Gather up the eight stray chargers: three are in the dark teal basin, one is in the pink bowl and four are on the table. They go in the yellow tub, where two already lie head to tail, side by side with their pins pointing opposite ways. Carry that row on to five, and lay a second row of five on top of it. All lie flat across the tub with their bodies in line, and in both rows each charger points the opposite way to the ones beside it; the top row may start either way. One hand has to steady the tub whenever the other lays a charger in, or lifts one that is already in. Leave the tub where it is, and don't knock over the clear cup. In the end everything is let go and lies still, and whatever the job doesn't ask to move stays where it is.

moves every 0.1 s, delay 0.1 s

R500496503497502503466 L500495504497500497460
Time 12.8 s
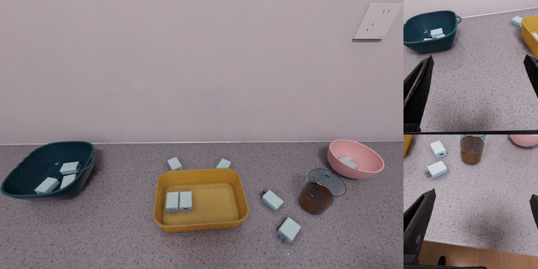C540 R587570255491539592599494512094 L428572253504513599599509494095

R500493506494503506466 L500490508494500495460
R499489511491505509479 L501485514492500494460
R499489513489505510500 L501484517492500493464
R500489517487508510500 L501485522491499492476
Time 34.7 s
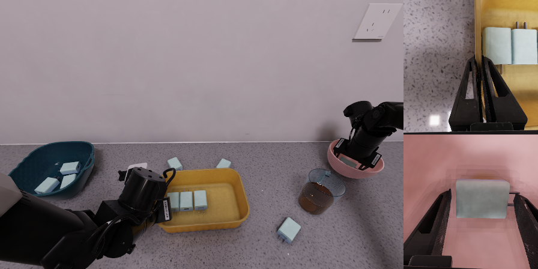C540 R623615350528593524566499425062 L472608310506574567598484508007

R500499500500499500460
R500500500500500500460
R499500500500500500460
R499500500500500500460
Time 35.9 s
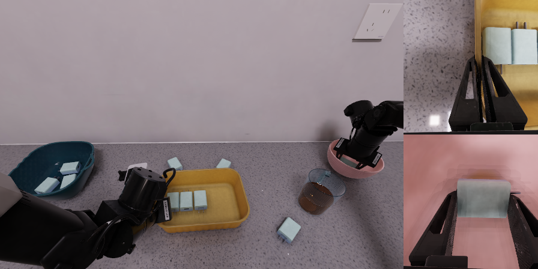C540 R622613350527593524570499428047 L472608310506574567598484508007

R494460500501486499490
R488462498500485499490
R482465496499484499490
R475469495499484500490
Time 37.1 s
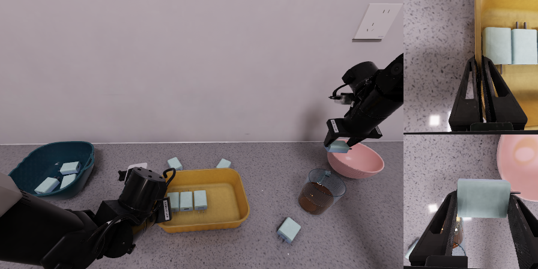C540 R594586343509595529599494490047 L472608310506574567598484508007

R463494491498483501490
R462495489498482501490
R462495490499482501490
R462496489499482501490
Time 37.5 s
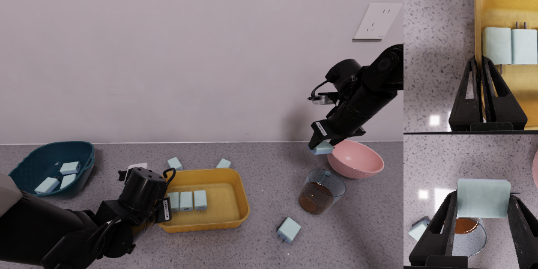C540 R580584339501596527599495515047 L472608310506574567598484508007

R461497490499482502490
R462498490498482502490
R462500489497482501490
R462501490499482501490
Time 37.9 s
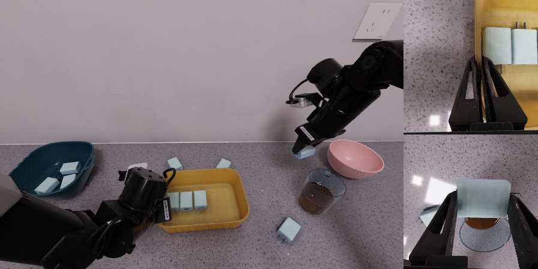C540 R567583335493597524593497537047 L472608310506574567598484508007

R461504490499482502490
R462504489499482502490
R462503490501482502490
R462504490501482502490
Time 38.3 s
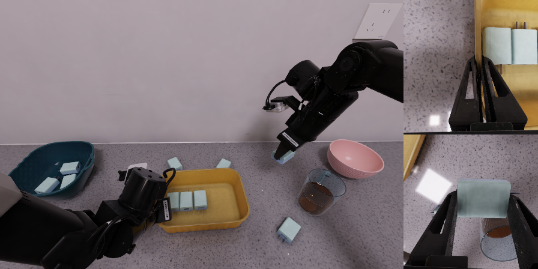C540 R551583331484597521579500561047 L472608310506574567598484508007

R462505488500482502490
R462506490501483503490
R462508490502482503490
R463510489502482502490
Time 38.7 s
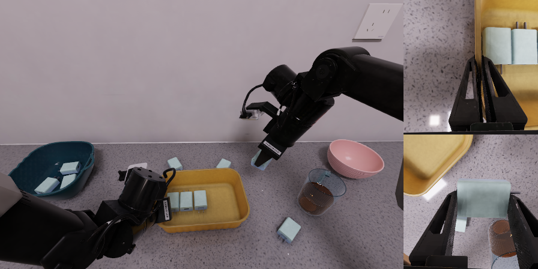C540 R536584327476596518561500579047 L472608310506574567598484508007

R464511488502483502490
R464513489502483503490
R465516489502482503490
R468519490502482502490
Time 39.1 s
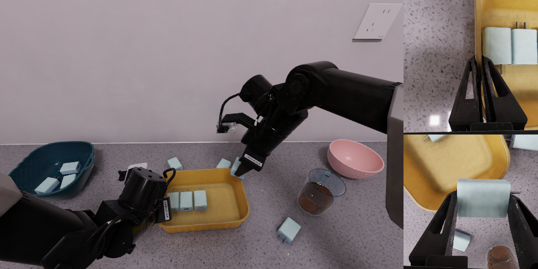C540 R523588323469594515540499592047 L472608310506574567598484508007

R471521490501483501490
R476524492500483501490
R480525494500484501490
R489517497500491500490
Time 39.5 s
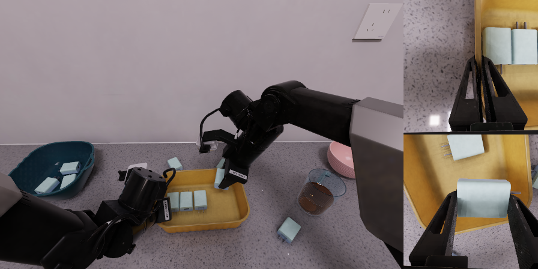C540 R512595320464593508516497599047 L472608310506574567598484508007

R493515498500491501490
R494515498502488502490
R495513499502491501490
R498512497499493499490
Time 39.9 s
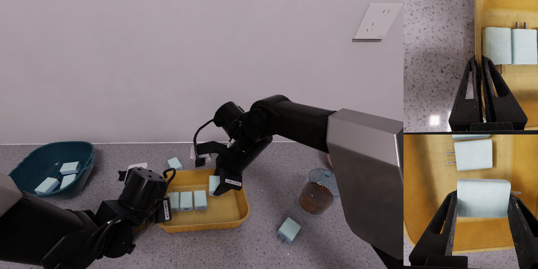C540 R509602319462592504501496600047 L472608310506574567598484508007

R498510499499494500490
R499510501500495500490
R500511499499496500490
R500509500
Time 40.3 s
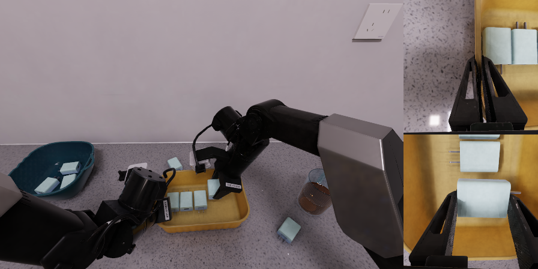C540 R508604318462592501492496600047 L472608310506574567598484508007

R502508502
R503508502
R503507502
R501504501
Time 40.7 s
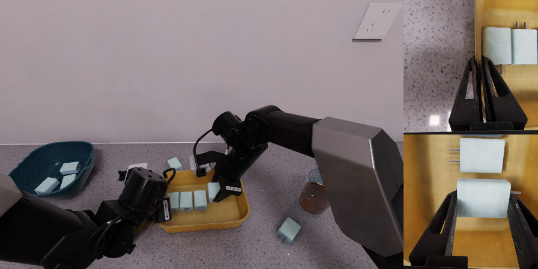C540 R509608319462592500492496600047 L472608310506574567598484508007

hold
hold
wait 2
R501503500498500498490
R502504500497500497490
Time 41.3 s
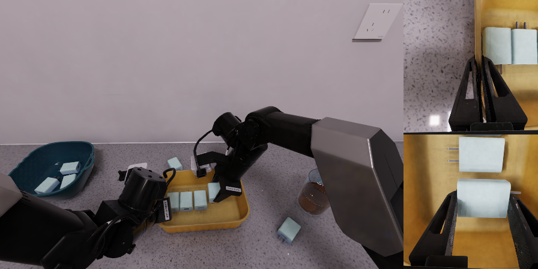C540 R509608319462592500492497600047 L472608310506574567598484508007

R500508501
R500512500
R501510500
R501508499
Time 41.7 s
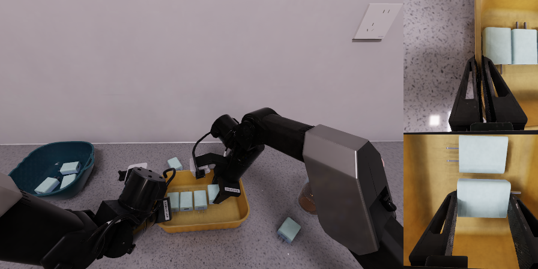C540 R509611318464593497491500600047 L472608310506574567598484508007

R500504501
R500504501
R500504500
R499504501
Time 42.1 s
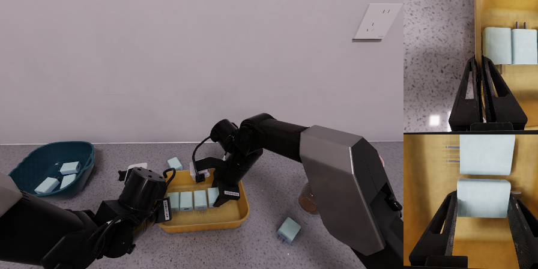C540 R509614318464593497491500600047 L472608310506574567598484508007

R499506500
R499506500
R500505499
R500504500
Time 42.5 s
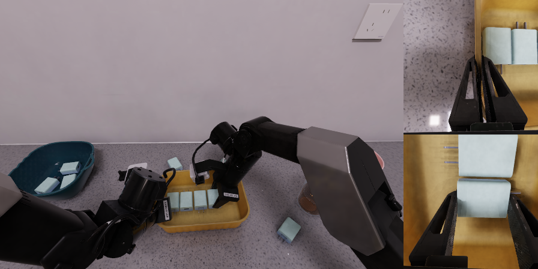C540 R508616319463593497491500600047 L472608310506574567598484508007

R501503500500500499516
R500501500500500499516
R500500500500500500513
hold
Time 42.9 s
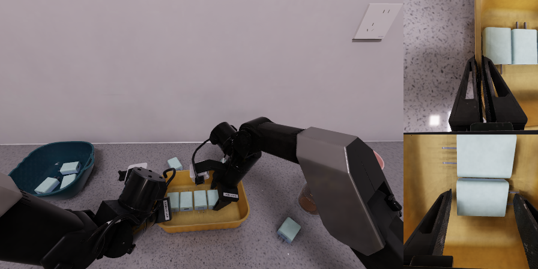C540 R508616319463593497491499600061 L472608310506574567598484508007

hold
hold
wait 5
R500489500500503500500
R500478500501506499500
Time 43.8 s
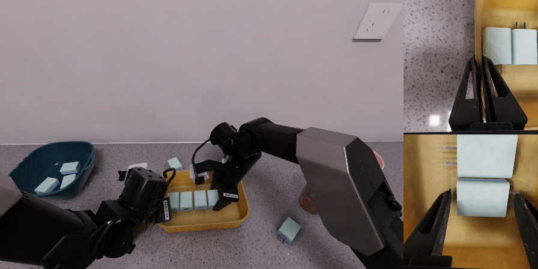C540 R508616319463593497491500600062 L472608310506574567598484508007

R505468499501510498500
R509462497499512497500
R519467492499513497500
R524475490500513498500
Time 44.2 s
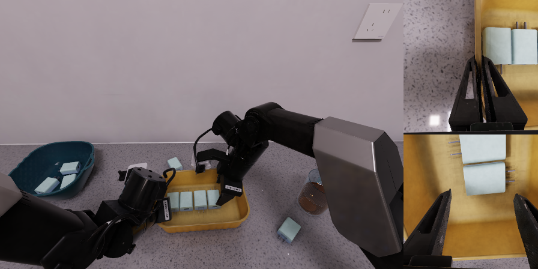C540 R511606318467594501507502600062 L472608310506574567598484508007

R533482483499514497500
R536483486501514498500
R537487485501514498500
R537490485500514498500
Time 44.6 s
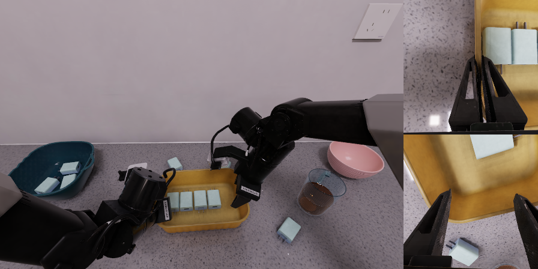C540 R523601312471596505526502596062 L472608310506574567598484508007

R536494485500514499500
R536496486501515499500
R537498485501515498500
R536499485501514498500
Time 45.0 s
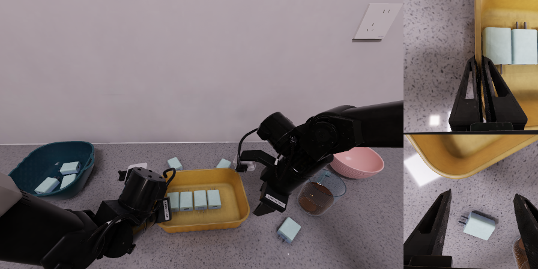C540 R535600307474596510543502590062 L472608310506574567598484508007

R534503486501514499500
R531506487501513500500
R522504491500509499500
R517506493500508499500
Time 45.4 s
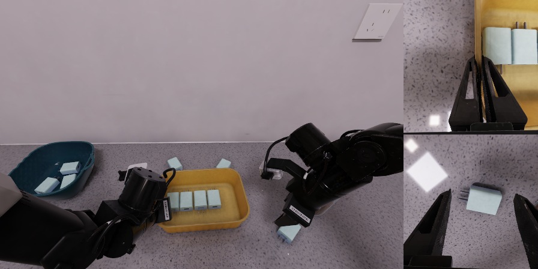C540 R549602301479597515561501579062 L472608310506574567598484508007

R513508496501508500500
R513510494501508499500
R510507496501506499500
R506506497500504500500
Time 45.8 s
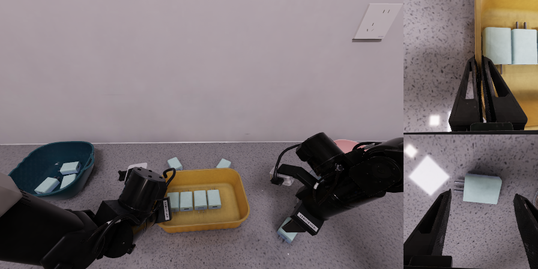C540 R553605299481597518569500573062 L472608310506574567598484508007

R504506500500504500500
R503507500500504500500
R503508499501504500500
R504508499500503499500
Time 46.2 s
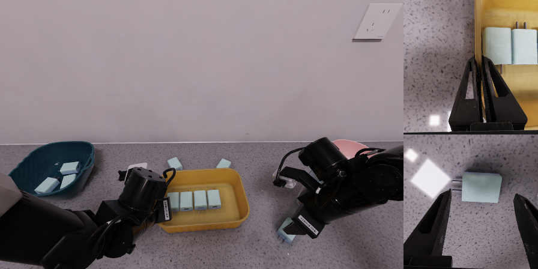C540 R554607299481596520572500569062 L472608310506574567598484508007

R503507499500502499500
R502504500
R502502499
hold
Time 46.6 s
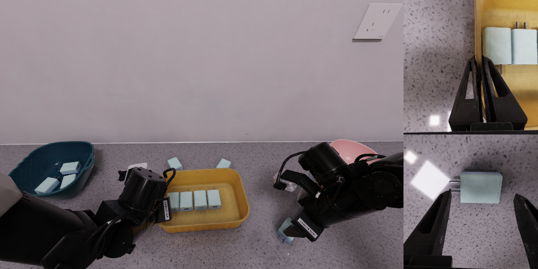C540 R555609298482596520574499568062 L472608310506574567598484508007

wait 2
R501503500
R500506500
R501509499
R501509499
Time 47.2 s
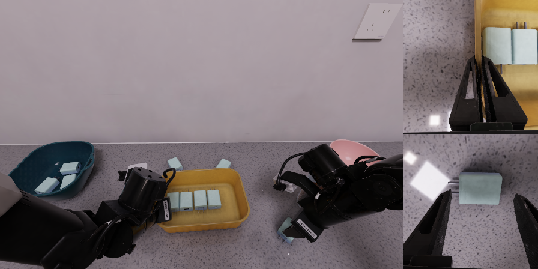C540 R555610299482596521574499567062 L472608310506574567598484508007

R501506499
R500506500
R500507500
R500509499
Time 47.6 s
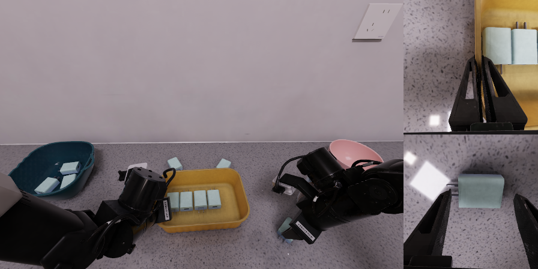C540 R555613299482596521574499567062 L472608310506574567598484508007

R501509499
R500509500
R500509499
R500508499
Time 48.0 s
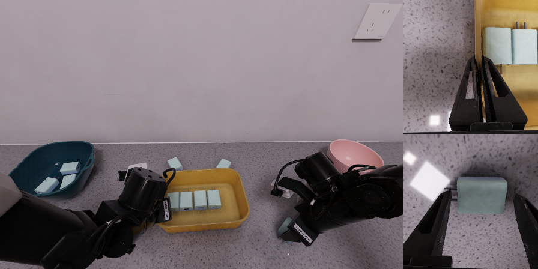C540 R555615299482596521574499567062 L472608310506574567598484508007

R501504499
hold
R500500500499500500460
R500500500499500500460
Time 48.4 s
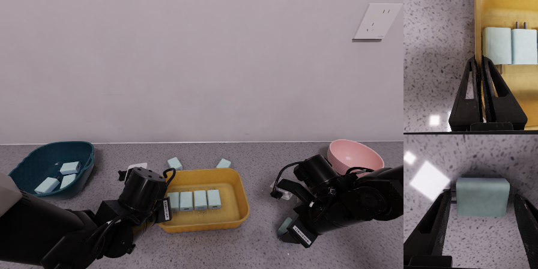C540 R555617298482596521574499567055 L472608310506574567598484508007

R500500500500499500460
R500501500500499500460
R500501500500500500460
hold
